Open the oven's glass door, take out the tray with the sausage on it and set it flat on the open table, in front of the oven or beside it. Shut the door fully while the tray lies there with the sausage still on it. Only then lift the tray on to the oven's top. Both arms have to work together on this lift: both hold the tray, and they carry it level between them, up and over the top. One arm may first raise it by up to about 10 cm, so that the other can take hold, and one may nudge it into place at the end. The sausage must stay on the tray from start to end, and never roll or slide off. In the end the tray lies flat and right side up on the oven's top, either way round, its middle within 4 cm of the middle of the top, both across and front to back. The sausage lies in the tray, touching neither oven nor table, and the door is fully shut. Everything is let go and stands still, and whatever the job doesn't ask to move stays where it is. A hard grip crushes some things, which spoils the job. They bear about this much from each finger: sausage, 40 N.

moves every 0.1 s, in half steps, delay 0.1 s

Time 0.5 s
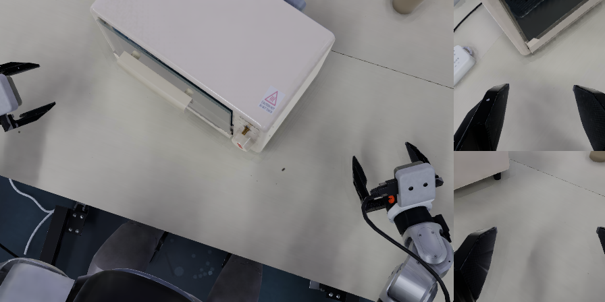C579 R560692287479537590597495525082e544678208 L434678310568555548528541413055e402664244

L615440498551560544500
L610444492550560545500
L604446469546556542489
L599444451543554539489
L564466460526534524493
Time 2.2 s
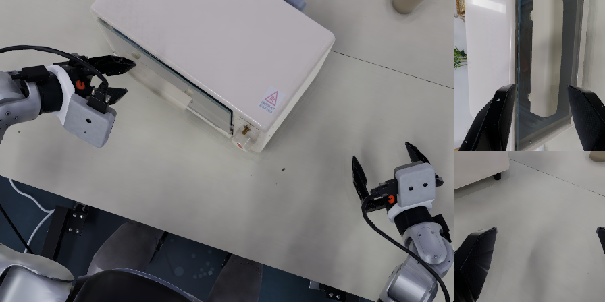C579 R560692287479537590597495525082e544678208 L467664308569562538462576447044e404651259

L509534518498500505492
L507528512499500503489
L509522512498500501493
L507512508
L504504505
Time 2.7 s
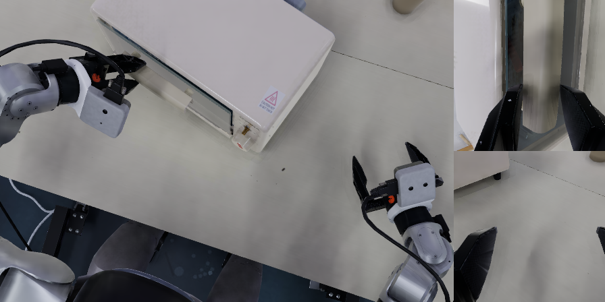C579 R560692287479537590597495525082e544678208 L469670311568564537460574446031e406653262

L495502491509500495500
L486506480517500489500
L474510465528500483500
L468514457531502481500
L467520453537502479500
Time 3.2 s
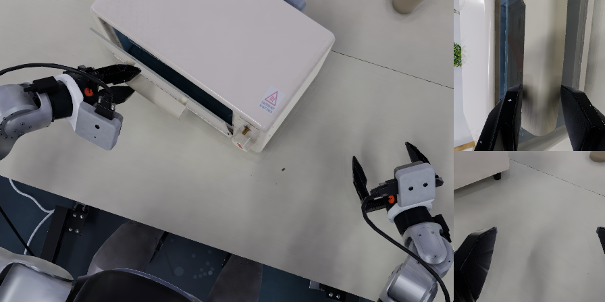C579 R560692287479537590597495525082e544678208 L467671308574552544470583453031e403656254

L466528455538502483500
L469534458540500482500
L472540460540502480500
L476548460537504479500
L479554461534504483500
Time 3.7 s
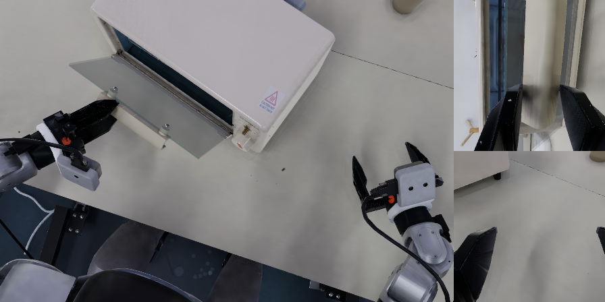C579 R560692287479537590597495525082e544678208 L459678300579523556488597478031e404670235

L483558462524504489500
L486558463513504495500
L486552465506506498500
L486542465
L481526456
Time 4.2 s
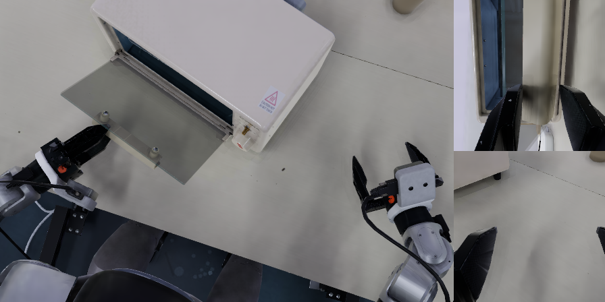C579 R560692287479537590597495525082e544678208 L455687295581507559496600494031e409677227

L476512449499502498500
L474498448494502502500
L475488452488502507500
L490484468491504505500
L500486483
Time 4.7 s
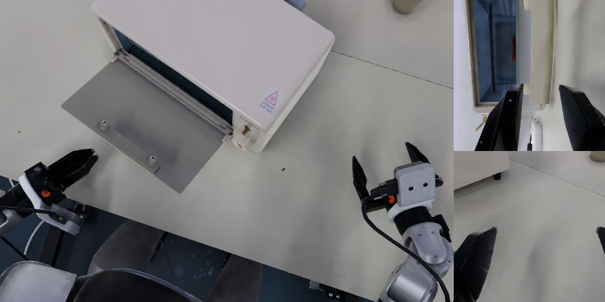C579 R560692287479537590597495525082e544678208 L448691286580512558492599491031e408673220

L507492491
L505496492
L505496492
L505498492
L506498493
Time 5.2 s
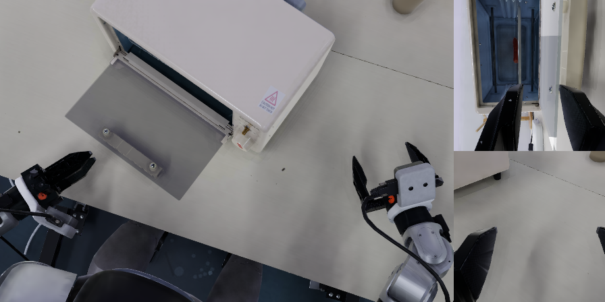C579 R560692287479537590597495525082e544678208 L448690284581513558491599490031e407671219

L505500496
hold
hold
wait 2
R484498498506494487500 L522490517490496508500
R468496495514488475500 L543478533480492516500
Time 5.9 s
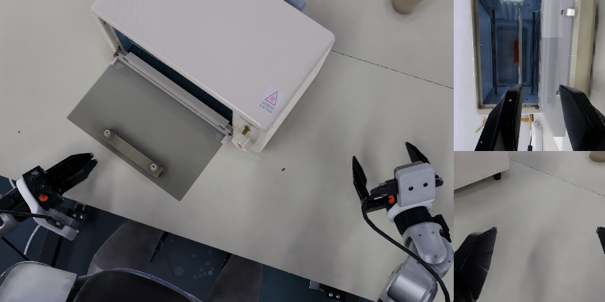C579 R559691287479537590597495525082e543678207 L449690284581514557491599489031e407671220

R454494492519480465492 L564466550474486521500
R450492493521480460492 L572466558470484522500
R450492493520480458491 L579470572474486516500
R447492495521478460495 L580478580479490512500
R447492495521478460493 L581490587481490512500
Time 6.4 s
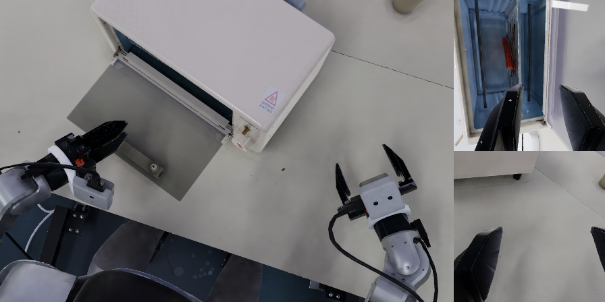C579 R551691285475532592588467535071e540680202 L463683296573534559478594472031e406672231

R446492493522478462495 L576500586481490512500
R448494492521478460493 L562516577483492511500
R447494490521478460495 L544528571487492511500
R444494489521480460493 L530534555493494509500
R443494490522480462495 L522530545498496507500
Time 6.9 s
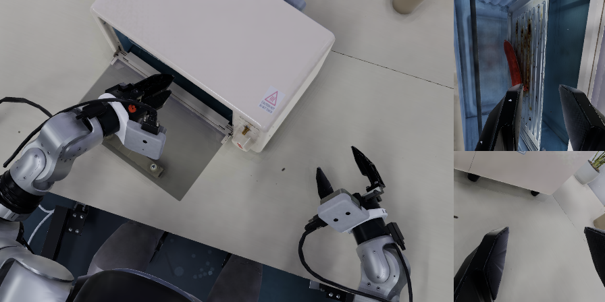C579 R541689284470527592570440540062e538681199 L479682311570544556475589462031e415677255

R443494490523476465492 L514524535502496506500
R442494488524472467494 L513512534506498504500
R440496484523470470493 L509502524507498502491
R444500483523470472495 L505494518507500502491
R444500483521470472493 L502488512509500501481
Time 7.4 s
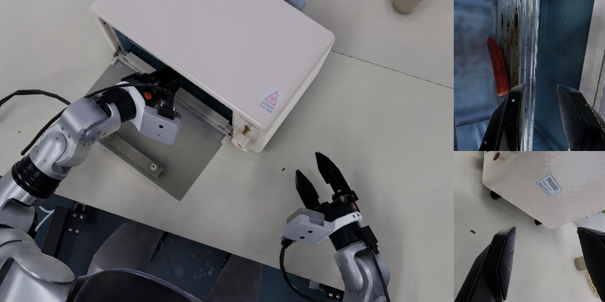C579 R529687281458519589540416537049e537681197 L482689317568548555474586457025e419678260

R442500484521470472495 L500484511509500501485
R442498484523470472493 L499488509507498502484
R442498482524470474495 L498492507503500503491
R440498483524470474492 L491496499503498503495
R440496483522470474494 L486496491503498501495
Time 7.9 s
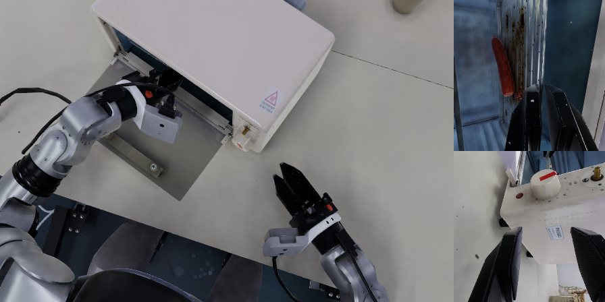C579 R518686279445515582515405528039e537682198 L483688318569546556474588460006e420678260

R441496486524468474492 L471496468501500502495
R443496490524468474495 L460496453497502503495
R446502499516476481500 L449494440
R448506505509486490500 L449496434494502502495
R450504515504494499500 L449494430494504502495
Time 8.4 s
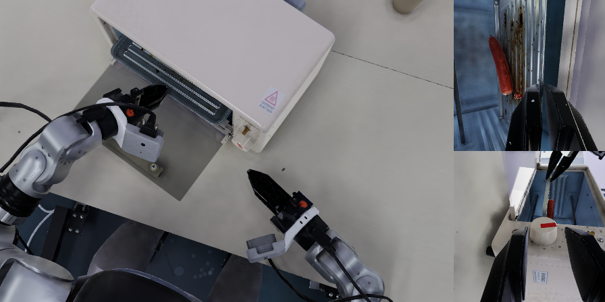C579 R506685277431515571489401511030e536683203 L474688309567549556472587459005e413676252

R454506524 L455490427494506502496
R458508531 L460490436496506501496
R458510531 L466490446
R471510520 L483490468
R484508508 L495490487
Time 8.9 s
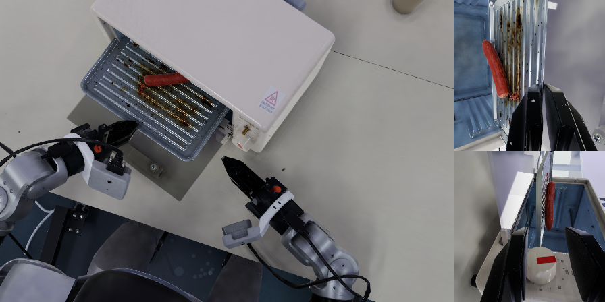C579 R497686282429515569488401508030e532687208 L464689296566554553467583456005e405671238

R492504501 L503490497
R494500500 L504492499
R493500498 L504494499
R493500498 L504494499
R496500500 L504494499
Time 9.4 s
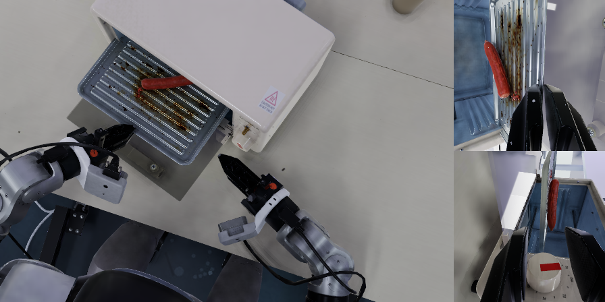C579 R496687283429515569487401509030e532687209 L464688295566554552467584456005e404671236

L502496499
hold
hold
hold
hold
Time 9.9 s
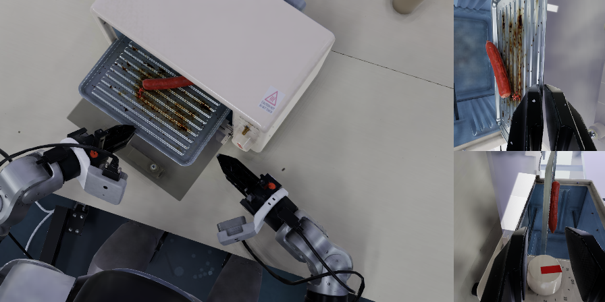C579 R496687283429515569488401509030e531687210 L464688295567552552468584457004e404670236

R486502514500498500500
R475504529
R468508538
R469514536497498497500
R470516529497498497495
R473514523499498496495
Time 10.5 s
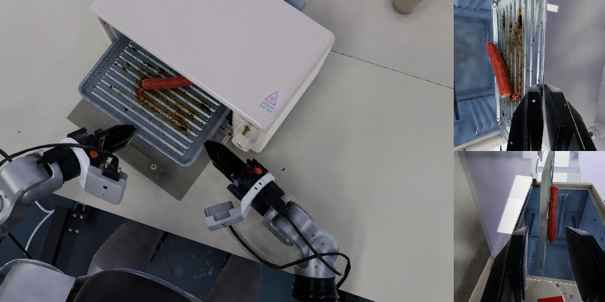C579 R491687288428513568490401509030e529688215 L464687295567552552468584457004e404670236

R482510515500500496488
R490504508500500496490
R497500503501500497479
R499498503501500497484
R498502501500500496494
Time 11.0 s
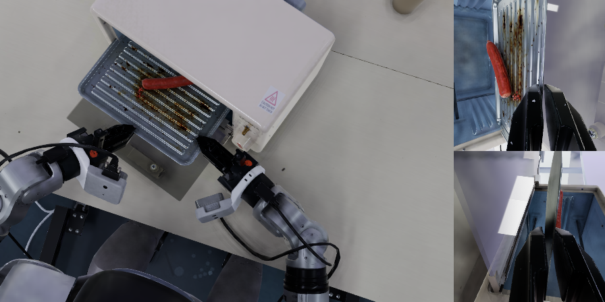C579 R487688292428514568490401510007e527689218 L464688295567552552468584457004e404670236

R498502501500500496494
R498502501501500497494
hold
hold
hold
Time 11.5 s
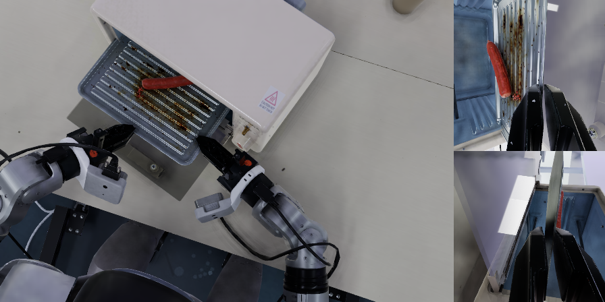C579 R487688292428515568489401509007e527689218 L464688295567552552468584456004e404670236

hold
L502498499498502501516
L502498499498502501516
L502500499498500501513
hold
hold
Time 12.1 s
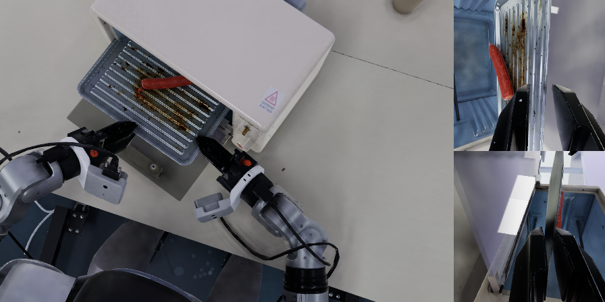C579 R487688292428515568488401509007e527689218 L464687295568552552469584456019e404670236

L498504501
hold
L482488481502500499500
L465474464
R486498480 L434492461500502500500
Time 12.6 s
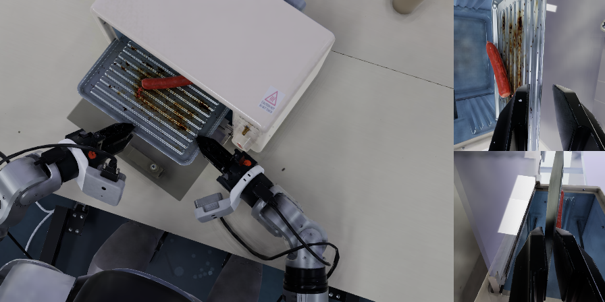C579 R487689292428515568488401509007e527689217 L462687293566554552468583455019e403669234

R472498461 L415512473498504501500
R461496444 L401538482494504502500
R458496441 L401544489494504502500
R460488447504502499494 L427544500494502500494
R458478452507502502494 L446544510494502502494
